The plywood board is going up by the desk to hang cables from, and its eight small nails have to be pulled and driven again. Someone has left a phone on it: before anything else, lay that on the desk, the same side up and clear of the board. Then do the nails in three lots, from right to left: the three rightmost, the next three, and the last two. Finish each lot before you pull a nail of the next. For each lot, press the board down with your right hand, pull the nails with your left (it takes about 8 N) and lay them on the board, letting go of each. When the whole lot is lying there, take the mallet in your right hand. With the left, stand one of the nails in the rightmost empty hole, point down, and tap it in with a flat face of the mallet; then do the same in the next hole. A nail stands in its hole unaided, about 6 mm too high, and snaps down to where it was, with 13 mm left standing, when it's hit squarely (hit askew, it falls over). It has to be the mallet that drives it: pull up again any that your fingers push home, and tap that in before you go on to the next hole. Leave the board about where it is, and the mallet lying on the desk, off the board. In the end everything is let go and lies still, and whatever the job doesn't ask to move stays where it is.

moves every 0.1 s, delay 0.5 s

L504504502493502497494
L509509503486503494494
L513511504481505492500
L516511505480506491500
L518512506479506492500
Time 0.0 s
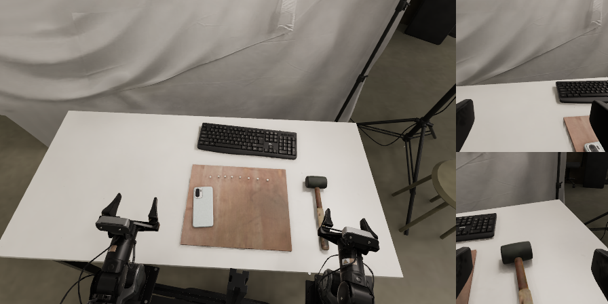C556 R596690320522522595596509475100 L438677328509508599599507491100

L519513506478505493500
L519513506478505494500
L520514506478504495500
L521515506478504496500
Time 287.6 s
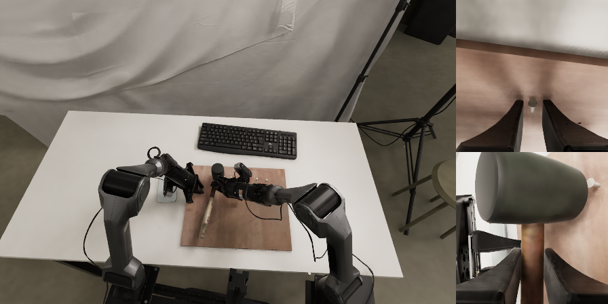C556 R493727363429554544555583487019 L475737363549587503492501600016

R497489504502500502490
R497489504502500502490
R498491504
R499495502
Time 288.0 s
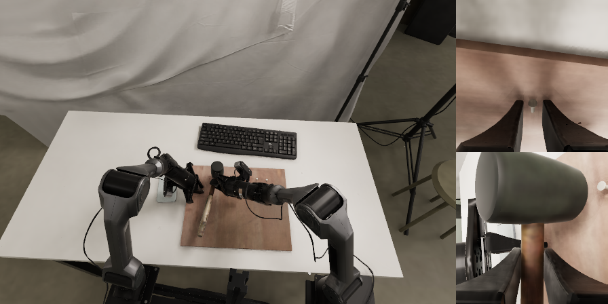C556 R492725363428553545554583488019 L475737363549587503492501600016

R500498501
hold
hold
R511489500501503501490 L499500500
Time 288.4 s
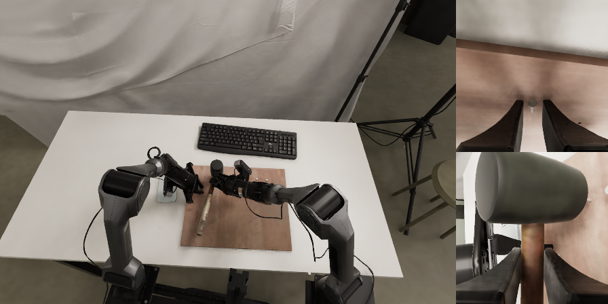C556 R491723364427551546552584489019 L475737363549587503492501600016

R521478499502505502490 L498500500
R521480498502505501490
R528487497500507500490 L499500499500500501484
R536493494498508499490 L500500499500500501484
R534499494498507498490 L500500499500500501495
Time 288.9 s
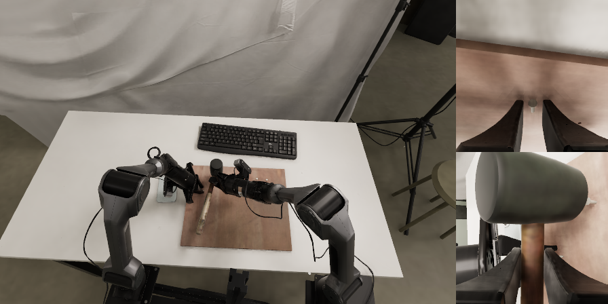C556 R492722364427550546552585490019 L475737363549587503492501600016

R537501493497508497490 L499490499500500501495
R540502491497509497490 L499480499500500501495
R535504492497508497490 L500479500
R522506495497506497490 L501484500511522501495
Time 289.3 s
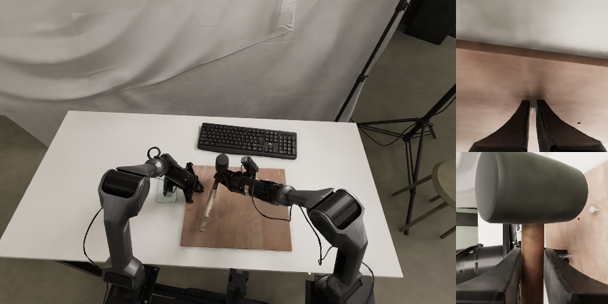C556 R499713363429547552549586489019 L475737363549587503492501600005

R511507498498503498490 L502489502522542502495
R506507498 L502492503531558503495
R505507498 L503492503534564504495
R504507498 L503493503535565504495
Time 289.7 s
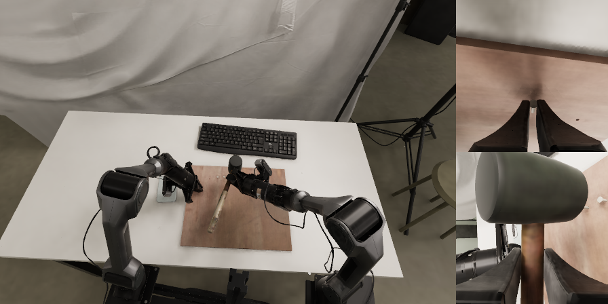C556 R511711360434549557548586483019 L474734362547588503494500600005

R504506499 L502493503535565504495
R503505499 L502490503528548508495
R502504499 L502487504523530511495
R501503500 L501487505520516513495
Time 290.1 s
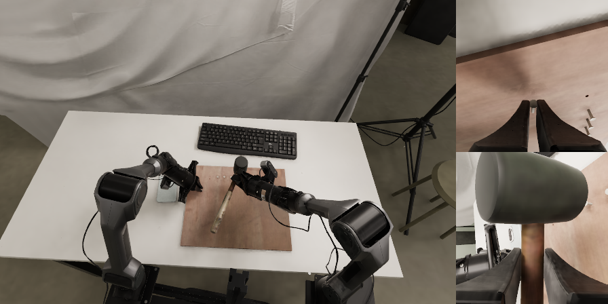C556 R512711360435550558549585482019 L475733363547588501550472582005

R501502500 L500488507520511513495
L501488509520510513495
L502488511520509512495
L502488512520509511495
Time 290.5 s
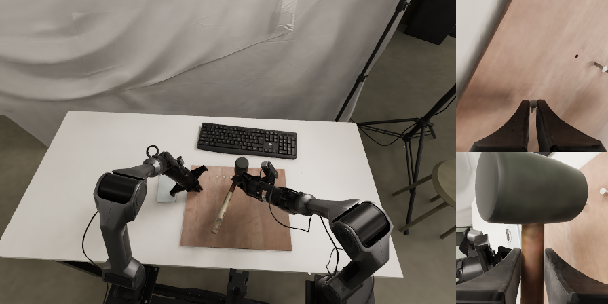C556 R513712359436550558549585481019 L477730364544590503583459539005

L503488513520509510495
L504489515521510510495
L505489516522511509495
L506489518522511507495
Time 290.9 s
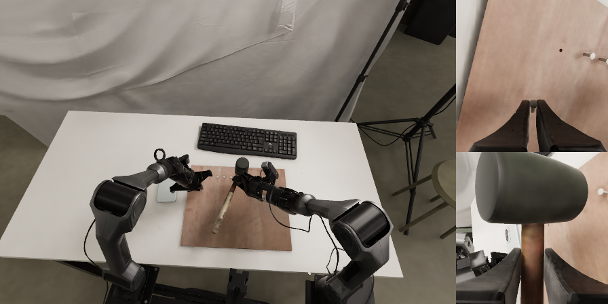C556 R513712359436550558549585481019 L478727365532593517592465519005

L508489518522512506495
L509489519522512506495
L510490520523513506495
L510492520522513506495
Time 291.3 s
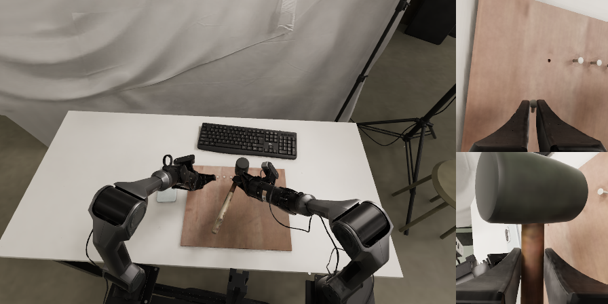C556 R513712359436550558549585481019 L479726367525591533596473501005

L510495519521513507495
L510499518521514507495
L510501518521514507495
L510503517521515504495
